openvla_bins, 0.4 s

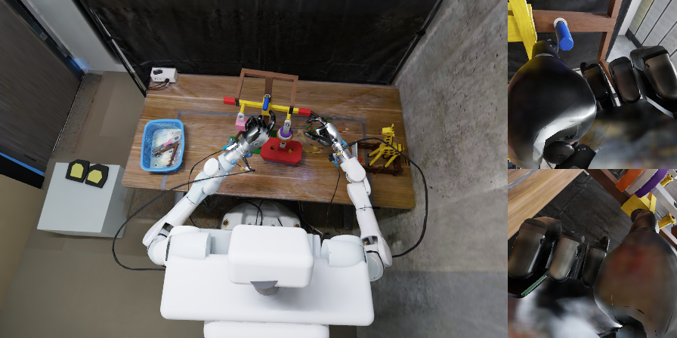R 238 -180 1146, -97 -19 14, -23 90 -37, 47, tips -32 -133 241, -29 -190 242, -7 -144 142, 13 -145 137, 32 -150 128. L 41 -212 1018, 17 -92 36, 63 -18 -76, 42, tips -36 143 233, -37 196 234, -12 152 144, 5 158 133, 24 163 123. Camera 1254, 0 -36 -93

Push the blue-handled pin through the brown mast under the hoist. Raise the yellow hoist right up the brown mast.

143 96 81 143 73 139 133 128 128 128 128 128 128 128 128 128 128 128 128 128 128 128 128 128 128 128 128 128 112 128 128 128 128 128 128 128 128 128 128 128 128 128 128 128
